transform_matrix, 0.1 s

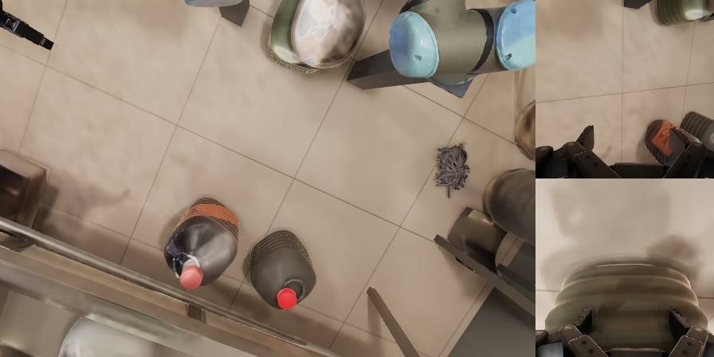R 153 12 111, -61 -4 -79, 6 -100 0, 88. L -402 621 637, -18 -41 -89, 1 -91 42, 87. Camera -314 85 1531, -18 -14 -97, 43 -90 5
right matrix: 0.790 0.060 -0.611 0.153 0.046 -0.998 -0.039 0.012 -0.612 0.003 -0.791 0.111; gripper: 0.088
left matrix: 0.984 0.006 -0.178 -0.402 -0.069 -0.910 -0.410 0.621 -0.165 0.415 -0.895 0.637; gripper: 0.087

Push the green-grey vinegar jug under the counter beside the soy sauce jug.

right matrix: 0.783 0.062 -0.619 0.142 0.047 -0.998 -0.040 0.012 -0.620 0.002 -0.784 0.113
left matrix: 0.984 0.006 -0.178 -0.402 -0.068 -0.910 -0.410 0.621 -0.165 0.415 -0.895 0.637
